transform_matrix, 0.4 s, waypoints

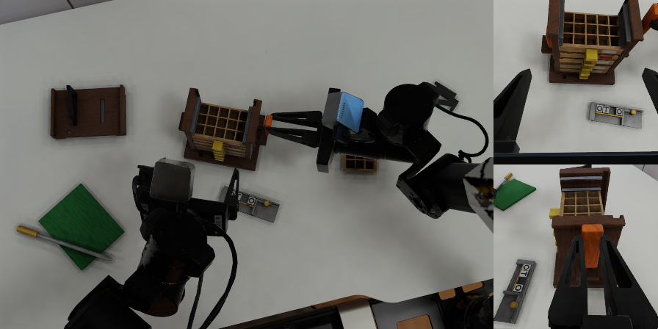R 348 -70 124, 41 89 -18, 91 -42 -1, 15. L 302 51 146, 76 -37 -53, -39 -92 8, 97. Camera 160 20 839, 19 -5 -98, -24 -97 0
right matrix: 0.082 0.907 0.413 0.348 0.160 -0.421 0.893 -0.070 0.984 -0.007 -0.179 0.124; gripper: 0.015
left matrix: 0.521 -0.392 0.758 0.302 -0.146 -0.916 -0.373 0.051 0.841 0.084 -0.534 0.146; gripper: 0.097

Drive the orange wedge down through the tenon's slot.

right matrix: 0.081 0.912 0.403 0.350 0.157 -0.411 0.898 -0.062 0.984 -0.010 -0.176 0.112; gripper: 0.000
left matrix: 0.521 -0.391 0.759 0.302 -0.148 -0.917 -0.371 0.052 0.841 0.081 -0.536 0.147
